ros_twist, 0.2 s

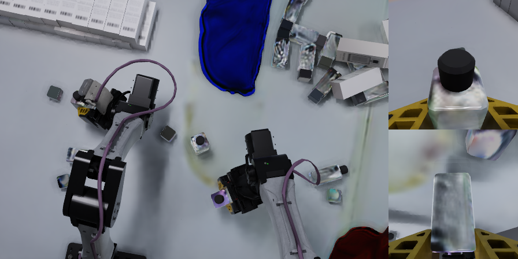R 212 -57 92, -25 40 -88, -85 -53 0, 34. L 382 330 64, 16 90 -41, 97 -22 -12, 34. Camera 146 10 1259, 18 3 -98, 17 -98 0

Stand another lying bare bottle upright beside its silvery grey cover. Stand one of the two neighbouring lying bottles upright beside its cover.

right_twist: {linear: {x: -0.001, y: -0.001, z: -0.039}, angular: {x: 0.17, y: 0.16, z: -0.08}}
right_gripper: {position: 0.000}
left_twist: {linear: {x: -0.001, y: 0.003, z: -0.039}, angular: {x: 0.13, y: -0.10, z: 0.02}}
left_gripper: {position: 0.000}
